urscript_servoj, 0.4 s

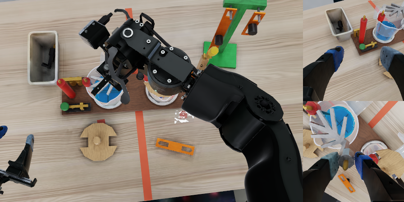R joints 64 5 -67 57 57 -7 -78, 366 17 175, 14 15 -98, 65 -76 -3, 19. L joints 46 -62 -8 103 -48 -14 -11, 259 238 190, 82 -41 -40, -45 -89 1, 50. Camera 132 -15 817, 24 -4 -97, -15 -99 0
servoj([1.1143, 0.0794, -1.1700, 0.9912, 1.0014, -0.1145, -1.3656]) # right
rq_move(204) # right
servoj([0.7973, -1.0738, -0.1483, 1.7900, -0.8363, -0.2522, -0.1895]) # left
rq_move(118) # left

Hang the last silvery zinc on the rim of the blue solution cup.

servoj([1.1298, 0.0781, -1.2055, 0.9680, 1.0412, -0.1167, -1.3346]) # right
rq_move(255) # right
rq_move(117) # left
